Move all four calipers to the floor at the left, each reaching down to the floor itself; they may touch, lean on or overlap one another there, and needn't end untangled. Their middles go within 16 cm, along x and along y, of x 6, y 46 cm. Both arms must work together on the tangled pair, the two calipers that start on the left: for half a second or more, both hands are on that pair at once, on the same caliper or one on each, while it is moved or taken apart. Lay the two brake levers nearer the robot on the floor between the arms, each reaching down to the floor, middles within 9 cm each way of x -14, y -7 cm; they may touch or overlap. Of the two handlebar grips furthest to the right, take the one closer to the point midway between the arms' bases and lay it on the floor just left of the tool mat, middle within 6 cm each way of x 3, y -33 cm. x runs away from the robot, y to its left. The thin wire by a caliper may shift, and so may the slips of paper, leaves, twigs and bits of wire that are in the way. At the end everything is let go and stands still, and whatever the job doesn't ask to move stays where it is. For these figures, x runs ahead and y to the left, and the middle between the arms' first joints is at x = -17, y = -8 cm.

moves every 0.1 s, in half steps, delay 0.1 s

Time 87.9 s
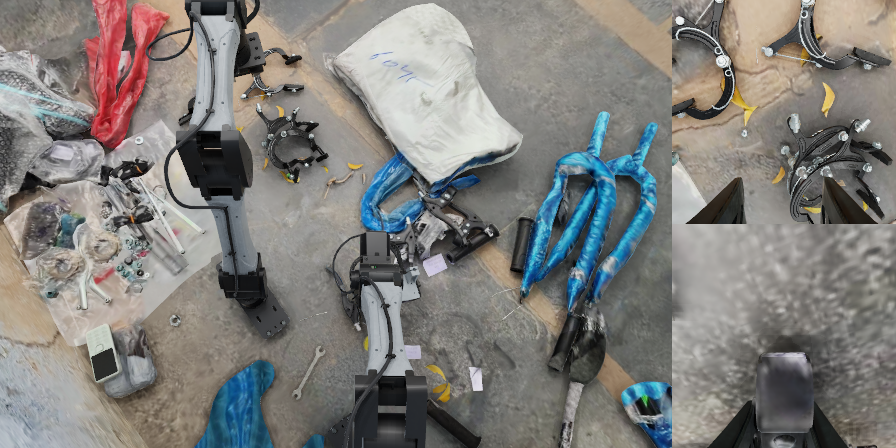C574 R518761280499600496529497404024 L451719392496599515596500528039

R503426502
R504444498
R504468495
R504480495
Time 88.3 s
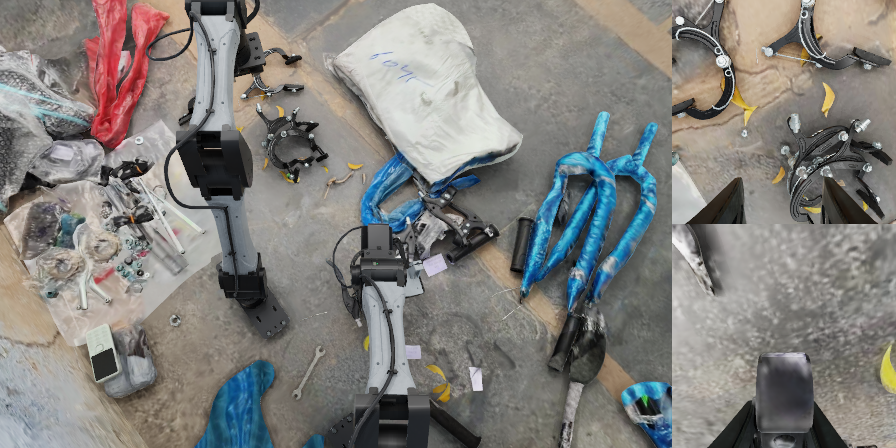C574 R518753280499600498528498404024 L451719392496599515596500528039

R504484501
R504484505
R504484508
R504484508506498499490
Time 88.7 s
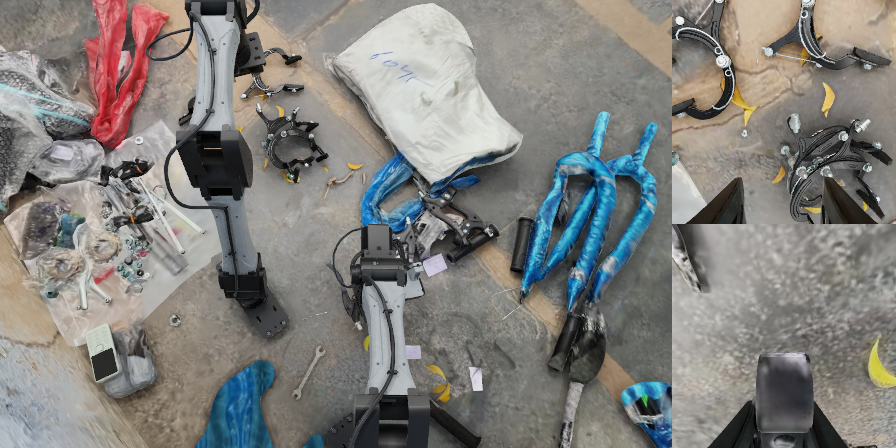C574 R518753279499600495528496404024 L451719392496599515596500528039

R504486508506498499490
R502488507
R502494504
hold
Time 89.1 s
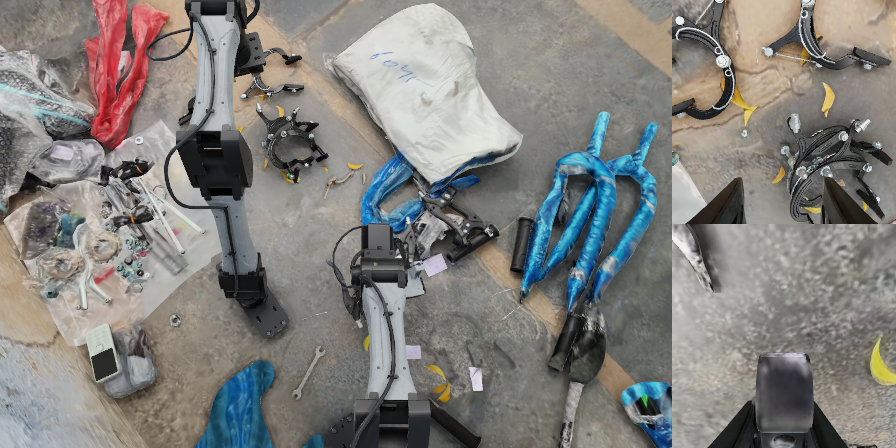C574 R519751280499600498528498404024 L451719392496599515596500528039

hold
hold
R500502493500492500490
R501502486500486500490
R498502472500472500490
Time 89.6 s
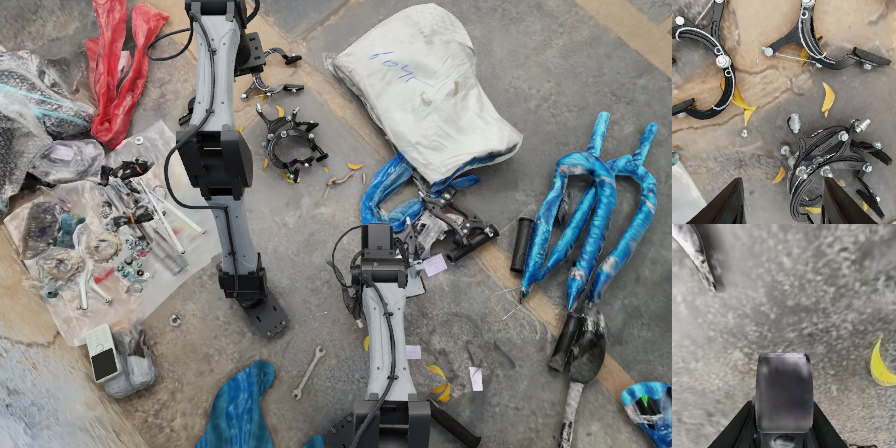C574 R519750280499600499531499405024 L451719392496599515596500528039

R496506458499460502490
R498510449497450500490
R495510449497446500490
R494512451500442500490
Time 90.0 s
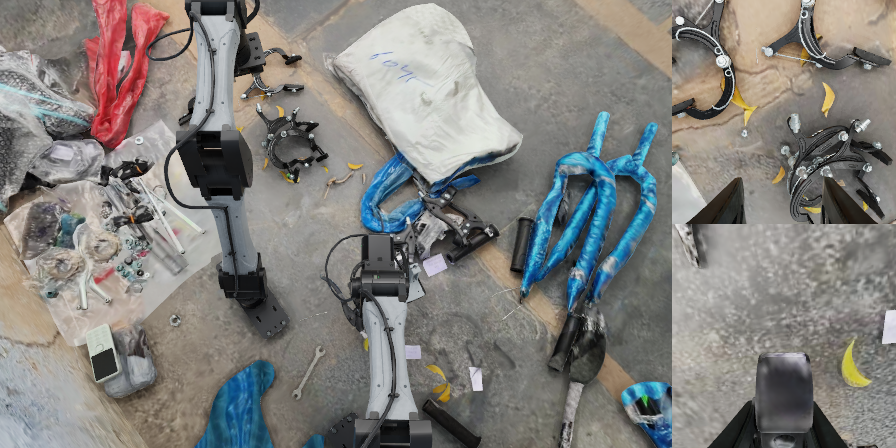C574 R519749273500600498549499413024 L451719392496599515596500528039

R494512451500442500490
R492512450500440500490
R493512453499440502490
R492512450499438502490
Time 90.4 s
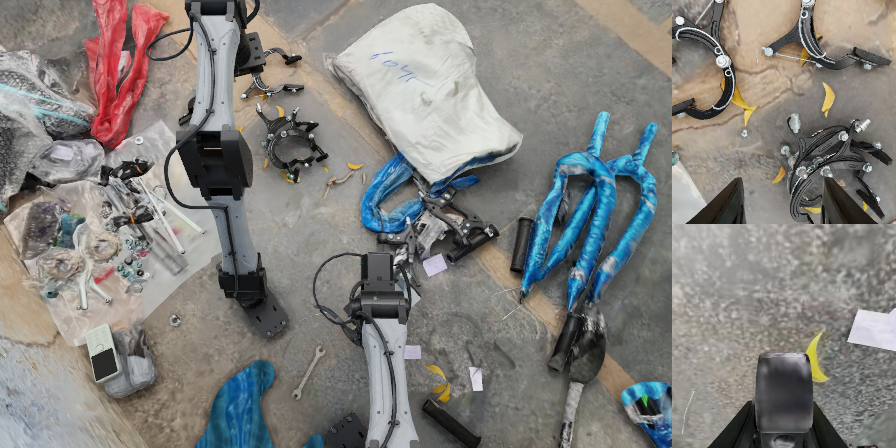C574 R518749267500600499568499427024 L451719392496599515596500528039

R490514446499438502490
R490516443497438500490
R490518446497438500490
R491522451497438500490
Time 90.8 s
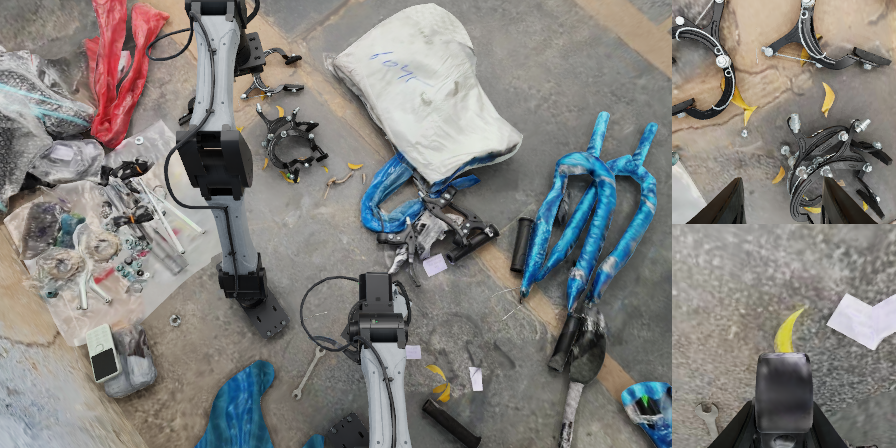C574 R517749258500600500588500453024 L451719392496599515596500528039

R493526453497440500490
R491530461497440500490
R494532468499440502490
R494538478499438502490
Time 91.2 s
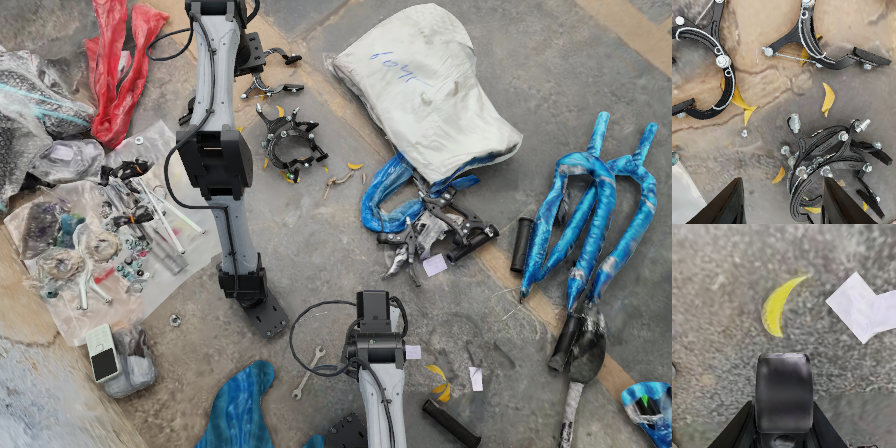C574 R517751251501600499598499479024 L451719392496599515596500528039

R493542482499438502490
R492548487499440502490
R493548490499446502490
R493540492500458503490
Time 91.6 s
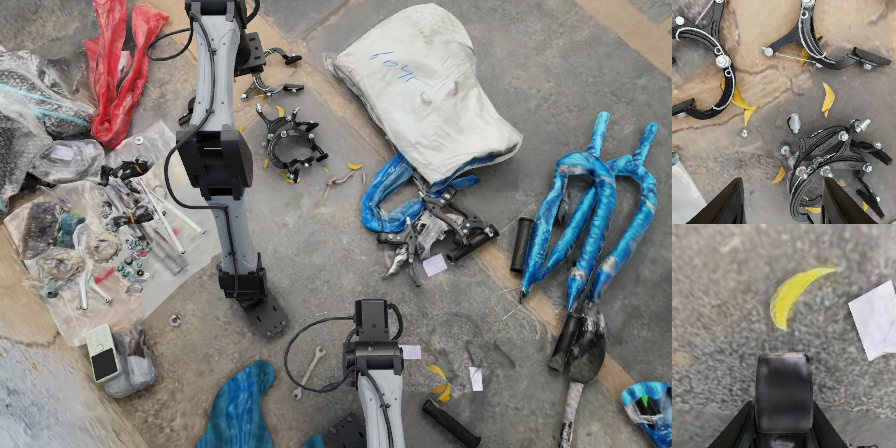C574 R516756248501600499600499507024 L451719392496599515596500528039

R494536495500472503490
R494534498500484503490
R494536495498490503490
R494536495498494503490
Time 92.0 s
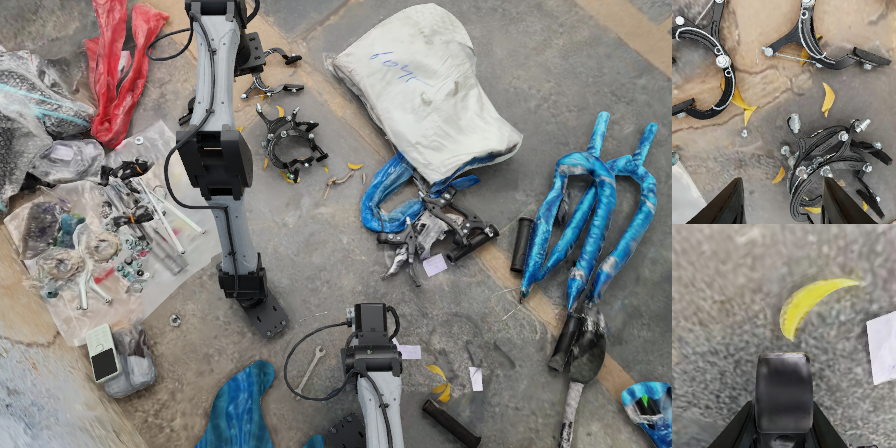C574 R516759249501600501598499517024 L451719392496599515596500528039

R493538492496496502490
R493540492495496504490
R494534491495498504490
R493528492495498504490
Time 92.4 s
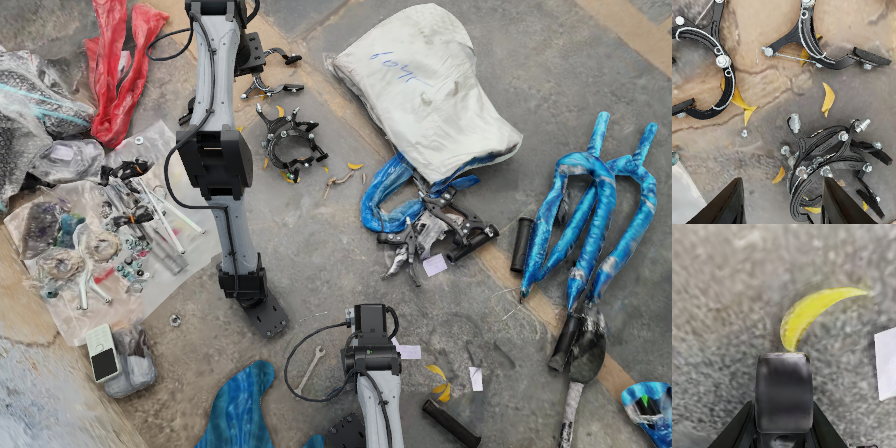C574 R516761249501600501598498518024 L451719392496599515596500528039

R494522491
R493520490495498504490
R494520488493498502490
R494520488493500502490
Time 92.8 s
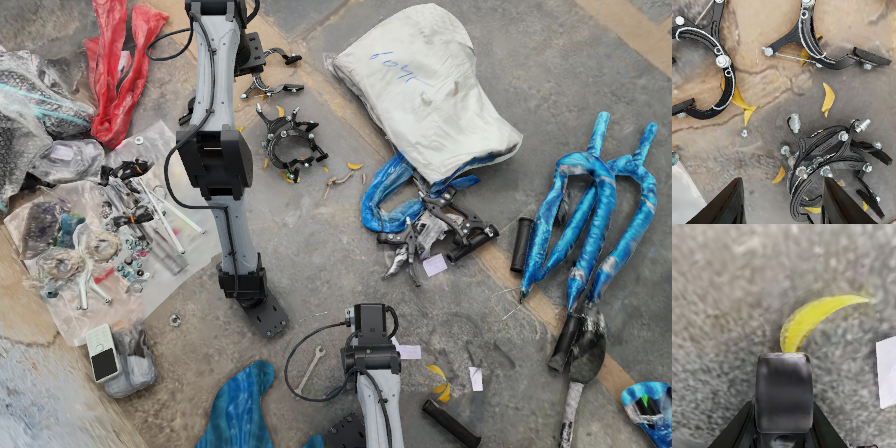C574 R516762249501600502598498519024 L451719392496599515596500528039

R494518488493500502490
R495510494
R495504496
hold
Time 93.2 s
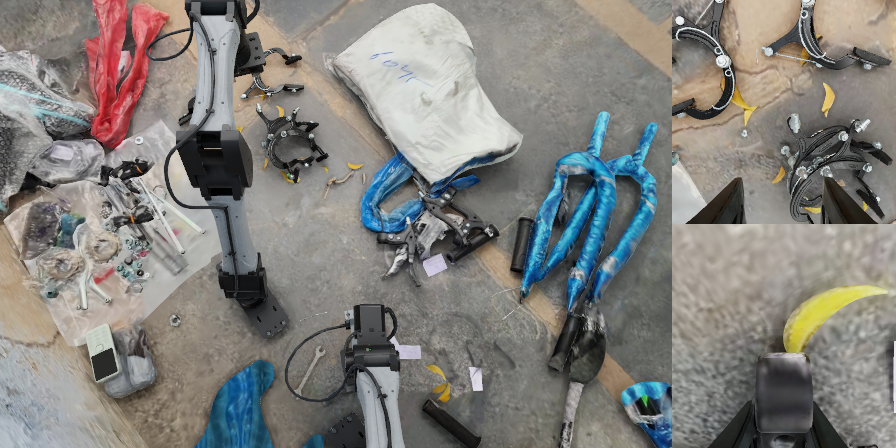C574 R516764248501600499598499519024 L451719392496599515596500528039

hold
hold
hold
R498500499500500500527
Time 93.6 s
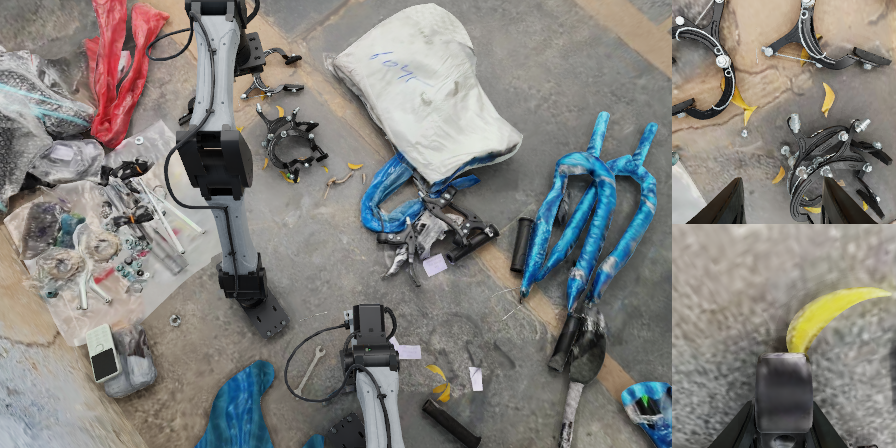C574 R516764248501600499598499520024 L451719392496599515596500528039

R498500499500500500527
R500500500500500500523
hold
hold
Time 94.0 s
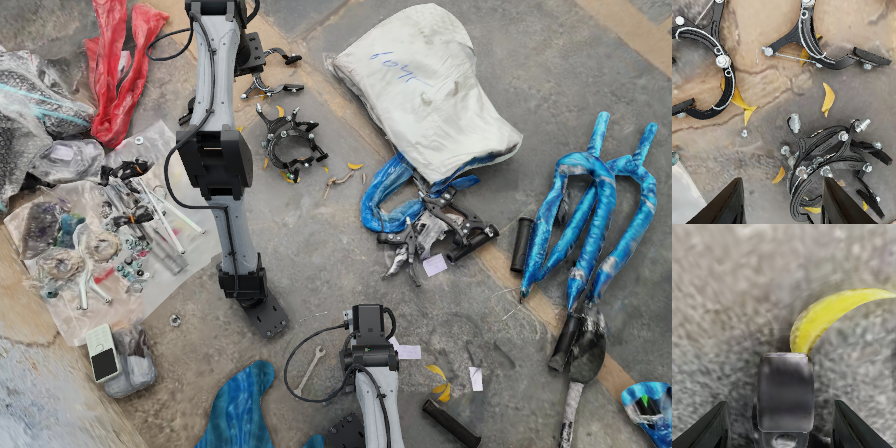C574 R516765248501600499598499520050 L451719392496599515596500528039

hold
R501486498500508500500
R500474500500516500500
R500448500500530500500
R501424506503540500500
R501412516504548501500
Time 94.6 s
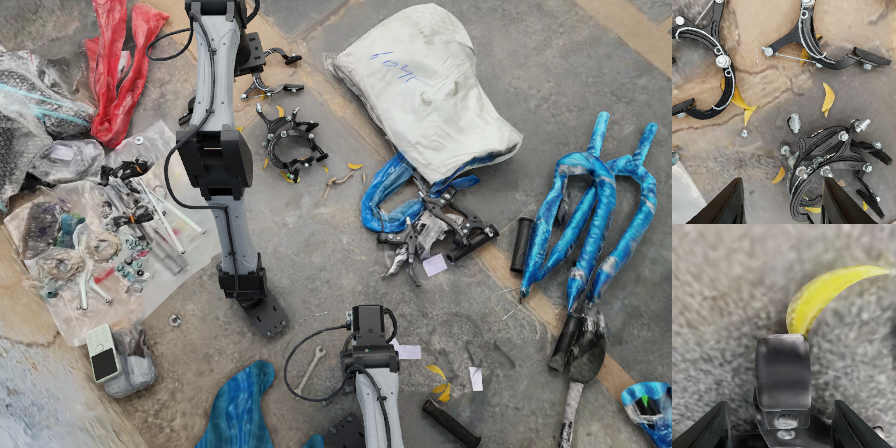C574 R516760247501600498600499510050 L451719392496599515596500528039

R504412515502554501500
R507424520497556500490
R510434527496558499490
R515448543496560499494
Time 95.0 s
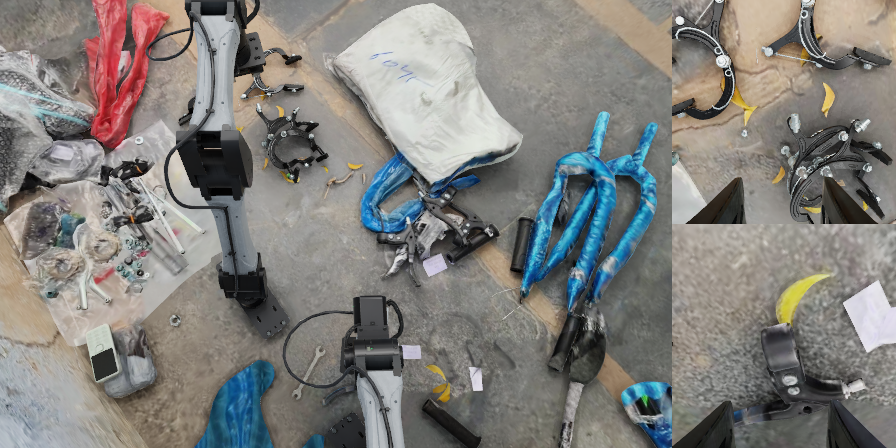C574 R515748252500600501599500486041 L451719392496599515596500528039

R520460554494562501500
R522468568496562499500
R523470576498560499500
R524470579498560499500
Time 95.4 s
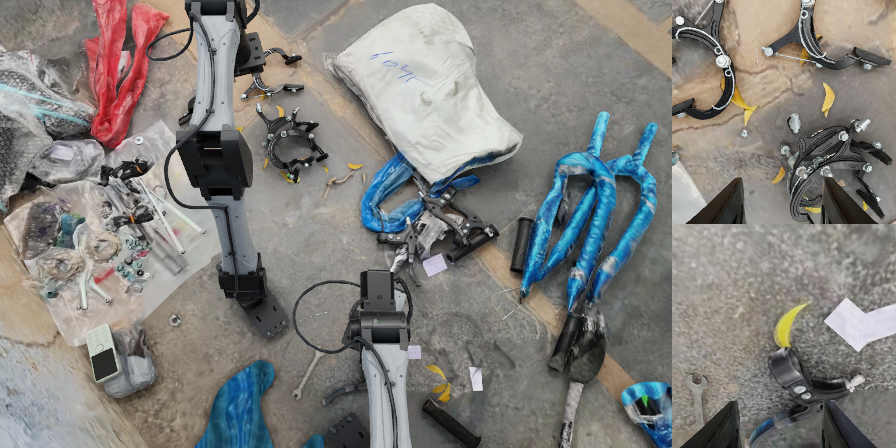C574 R518743263500600499591500458041 L451719392496599515596500528039

R525472578500560500500
R525474578498560499500
R523478576498560499500
R523484576498560499500
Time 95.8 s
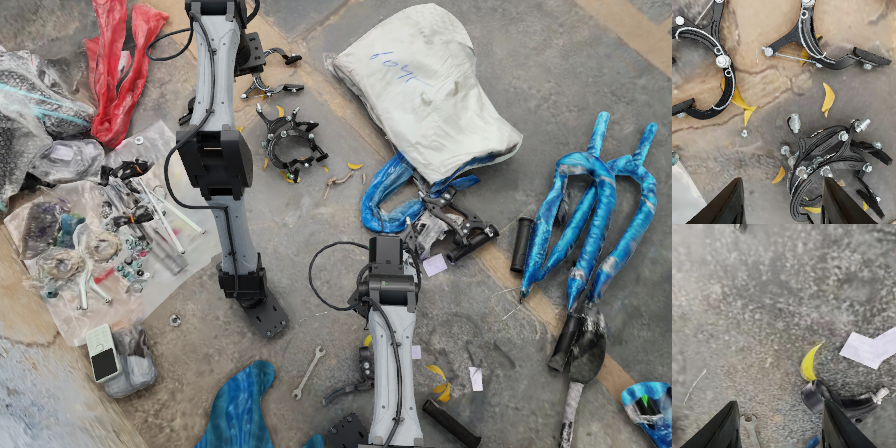C574 R521740276499600499576500435041 L451719392496599515596500528039

R526488576498560499500
R527492574497562498500
R528494577497562498500
R527498574497562498500
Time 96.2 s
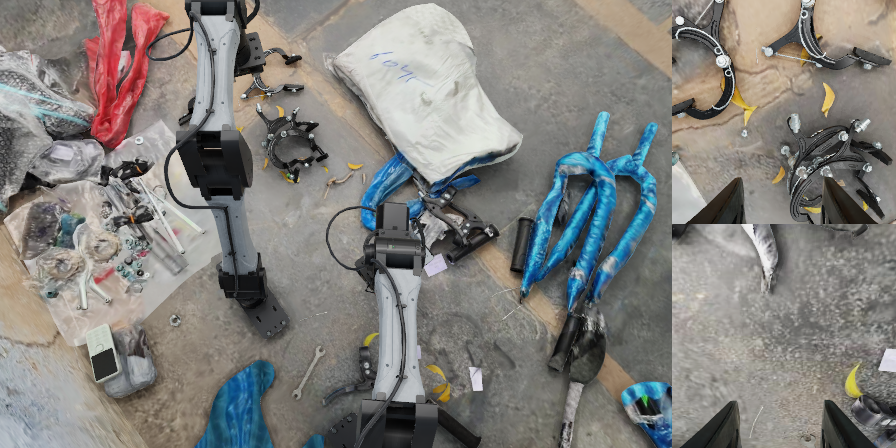C574 R523739290498600499555500417041 L451719392496599515596500528039

R529502573497560498500
R530506571497560498500
R527510564497556498500
R524510545494546498500
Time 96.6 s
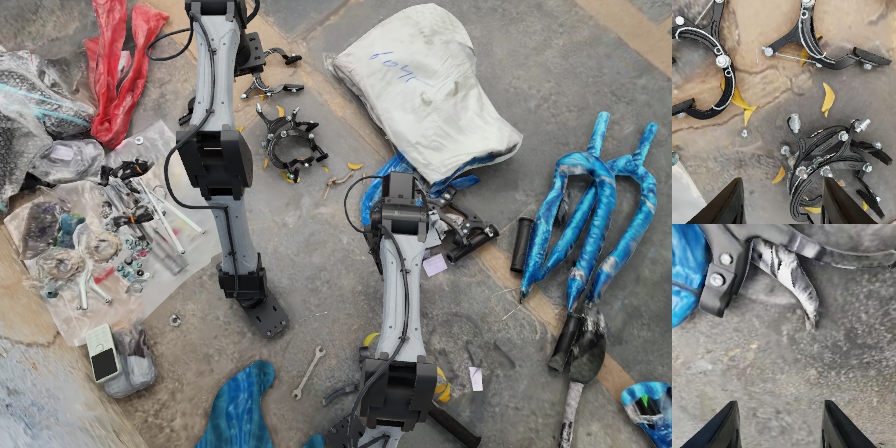C574 R526740303498600501531501405041 L451719392496599515596500528039

R521510533494538498500
R520508527494534498500
R521506525496530499500
R521508523494526498500
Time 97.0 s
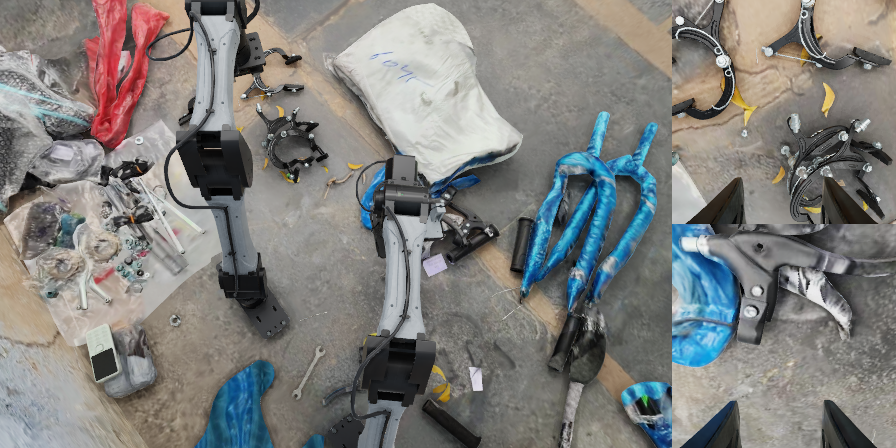C574 R527741310498600500515501401041 L451719392496599515596500528039

R518508516494522498500
R517506507495516496500
R516506502495514496500
R516506505495514496500
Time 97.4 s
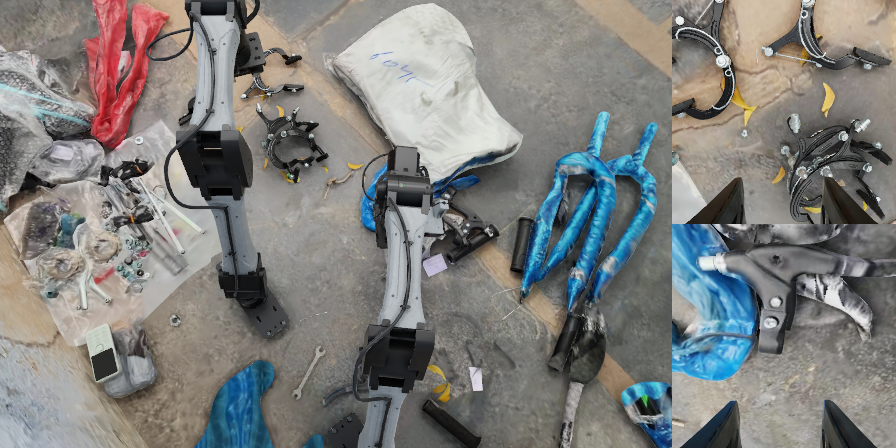C574 R528742312498600500508500400041 L451719392496599515596500528039

R518508513497514498500
R518510516497516498500
R517510507495512496500
R517506500495510496500
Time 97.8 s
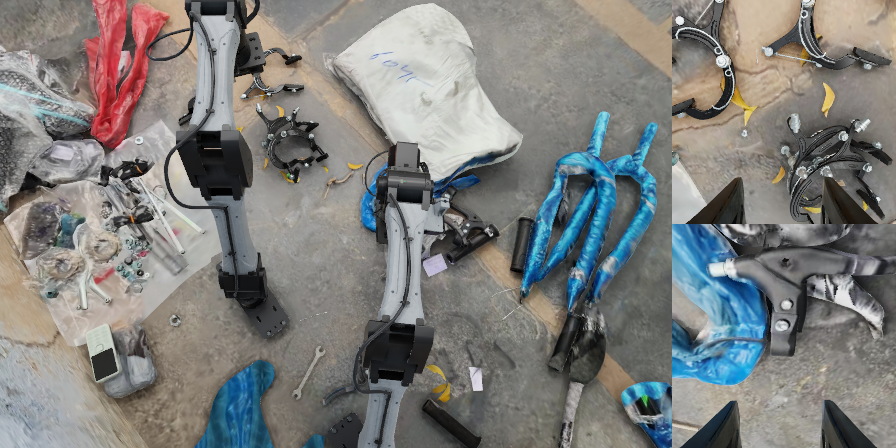C574 R528743315498600500503500400041 L451719392496599515596500528039

R516504495495506496500
R516504495495504496500
R515504496497504498500
R516504499
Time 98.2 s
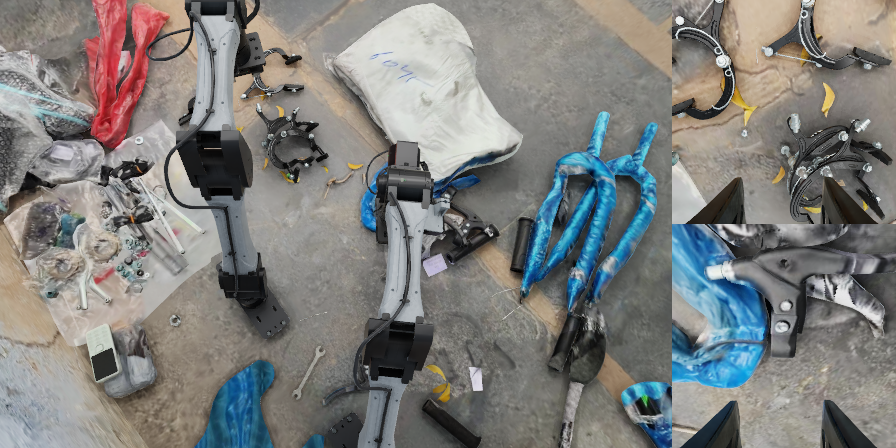C574 R528743315498600499501499400041 L451719392496599515596500528039

R514504498
R511504498
R505502496
hold
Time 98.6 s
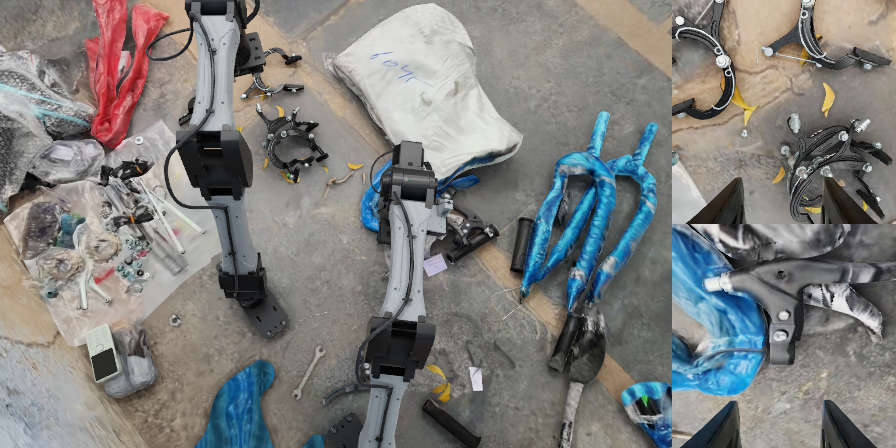C574 R530743315498600498499498400041 L451719392496599515596500528039

hold
hold
hold
hold
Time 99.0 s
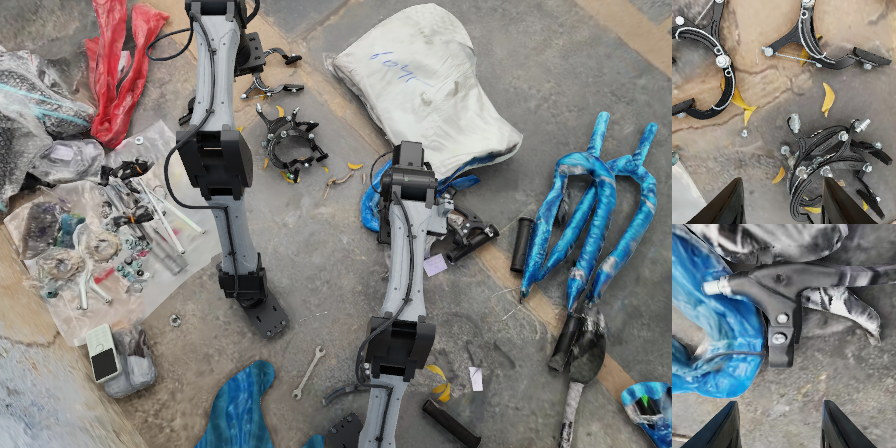C574 R530743315498600498499498400041 L451719392496599515596500528039

R501498498500492500500
R504496495500486500500
R507492490500472500500
R512490484500458500500
R515486479500448500500
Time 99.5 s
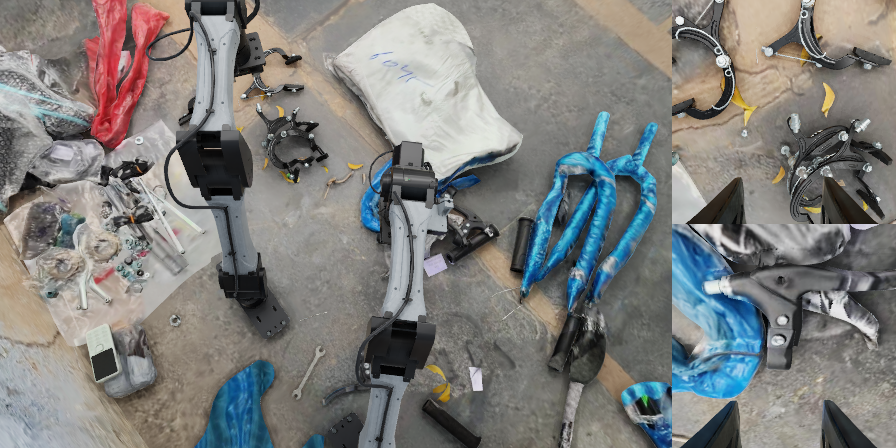C574 R531745314499600496507496400041 L451719392496599515596500528039

R519474481504442501500
R519458487510440500500
R518452489513438499500
R517456487513438499500
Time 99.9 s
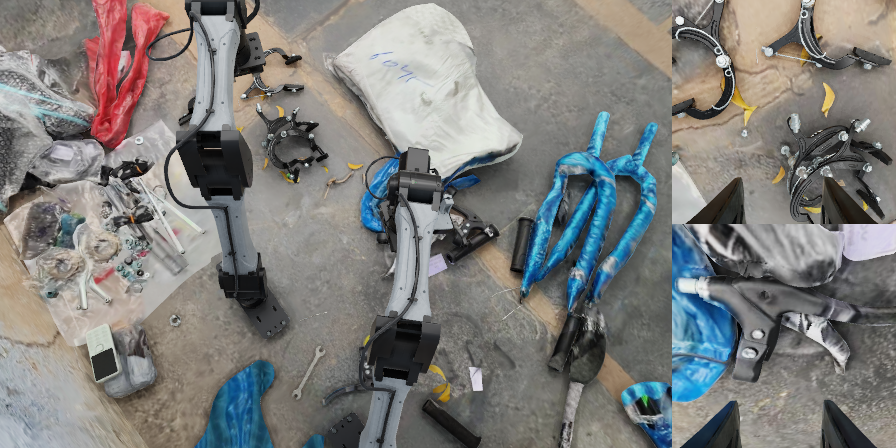C574 R533745310498600493529493404041 L451719392496599515596500528039

R515464486512436501500
R515470489512436501500
R517472490512436501500
R516472492512436501500
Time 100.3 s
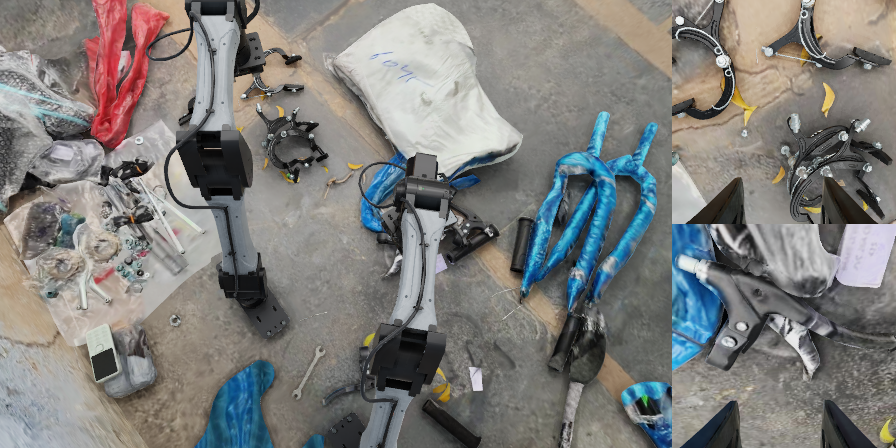C574 R536744306499600493557495418041 L451719392496599515596500528039

R513472492512436501500
R513474492512436501489
R513476492512436501489
R513478492512436501494
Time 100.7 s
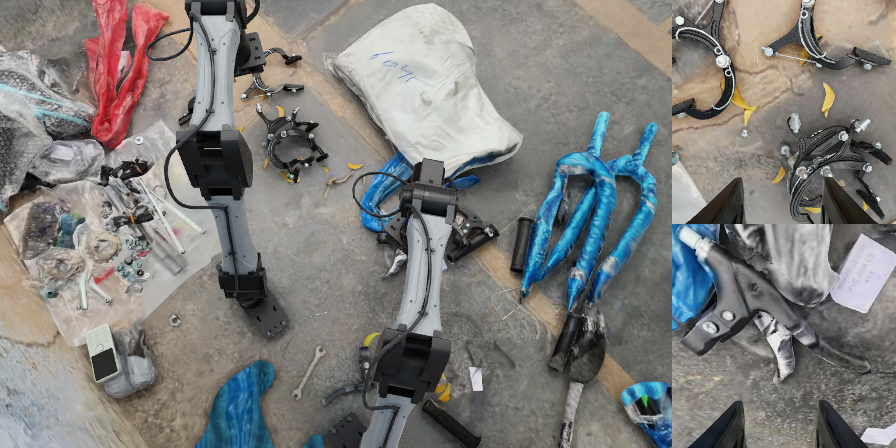C574 R538744304499600493575496434033 L451719392496599515596500528039

R515480493512436501500
R515480493513434502500
R512482494513434502500
R512484494513436502500
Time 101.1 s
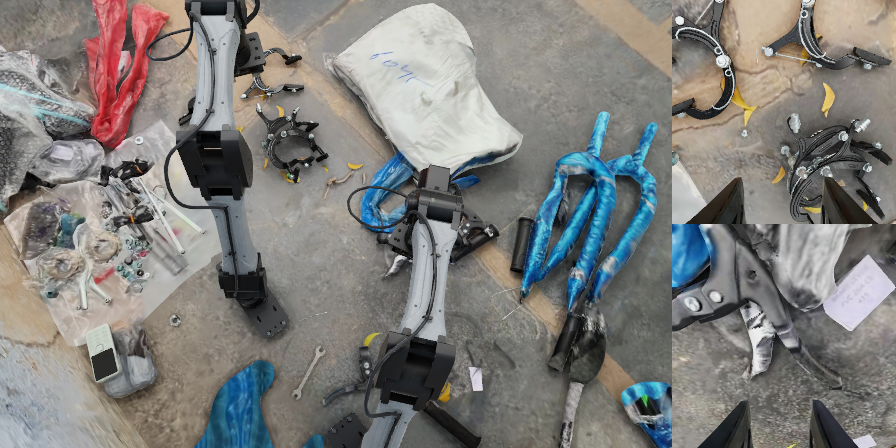C574 R540745301499600492592498461030 L451719392496599515596500528039

R510484497514438501500
R506482502514452501500
R506484505514456501500
R506484505513456502500
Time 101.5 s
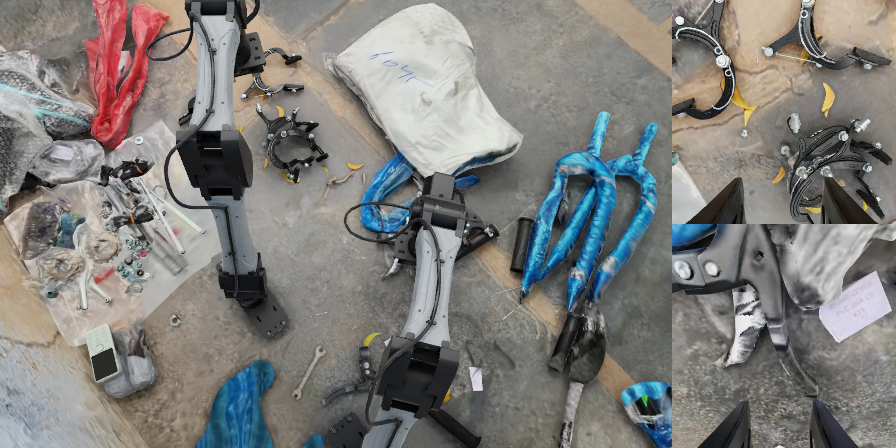C574 R541746299500600493598499481030 L451719392496599515596500528039

R506486502512460501500
R504484501512464501500
R503484502512466501500
R502478504512476501500
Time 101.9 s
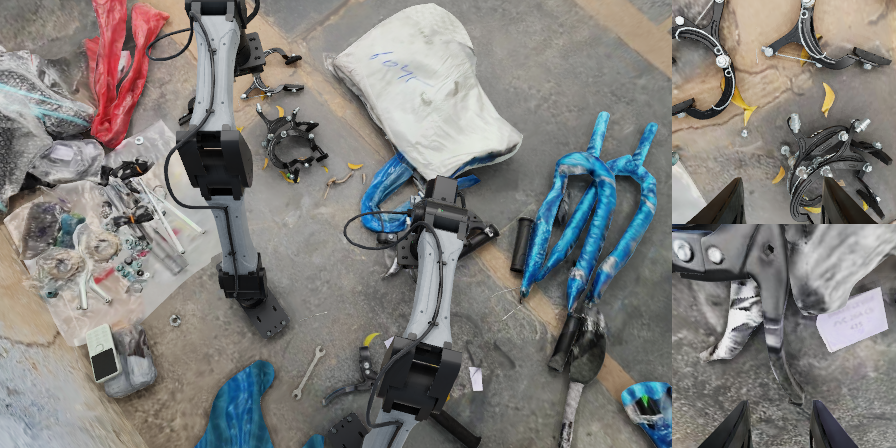C574 R542748298500600493600500498030 L451719392496599515596500528039

R500476507512484501500
R498476506512490501500
R498476506512492501500
R498476506512494501500
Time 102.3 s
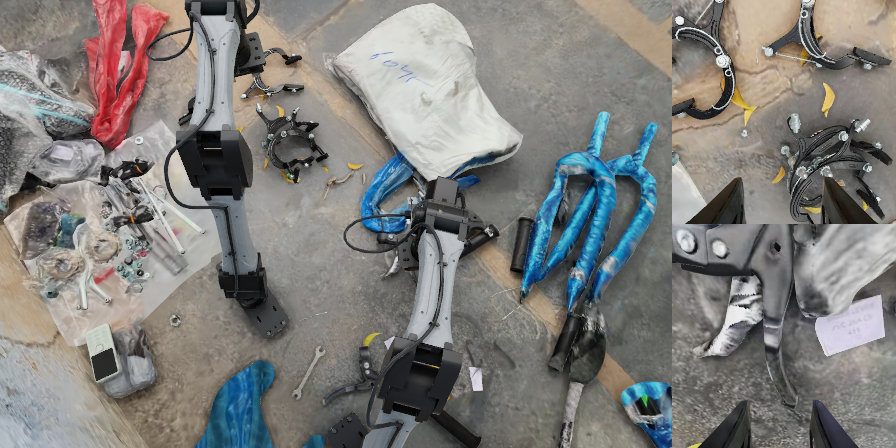C574 R543748298501600494600500504030 L451719392496599515596500528039

R498476506510494503500
R498478506510496503500
R496488505506498502500
R495498504
